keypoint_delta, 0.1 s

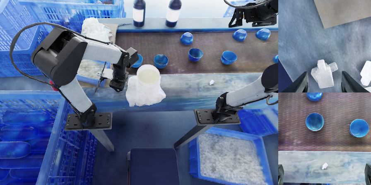R 432 362 539, -3 87 49, 100 0 7, 98. L -88 663 413, -10 99 2, 29 1 96, 40. Camera 688, 2 87 50, 100 -3 0

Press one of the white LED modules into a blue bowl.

L500500500498500495502500505
